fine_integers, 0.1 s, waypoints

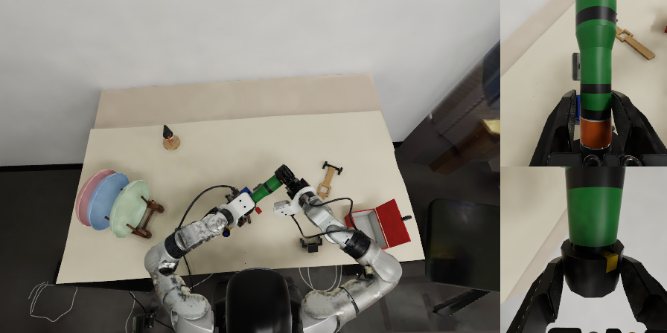R 376 -103 234, 85 37 -38, 11 57 81, 50. L 316 2 173, 58 -60 -54, -79 -58 -20, 30. Camera 29 24 1023, 43 -3 -90, -3 -100 1
37564,-10265,23377,6720,19748,9467,4959,31609,203,17261,22083,-12710,13302,2995

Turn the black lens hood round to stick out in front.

37517,-10221,23220,7078,19444,9410,755,31569,282,17084,22131,-12633,13154,0
